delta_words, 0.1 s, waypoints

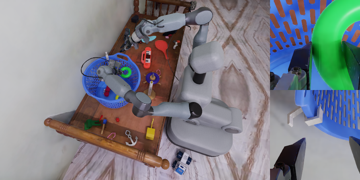R -117 807 872, -71 70 2, -3 -1 -100, 44. L -121 949 759, 29 72 63, 90 1 -43, 29. Camera 1180, 0 86 51, 100 0 0

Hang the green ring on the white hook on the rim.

R right 45 up 12 near 40 tipnear 4 cw 7 tipright 7 close 1 L right 8 up 68 away 9 tipaway 5 ccw 4 tipright 2 close 29
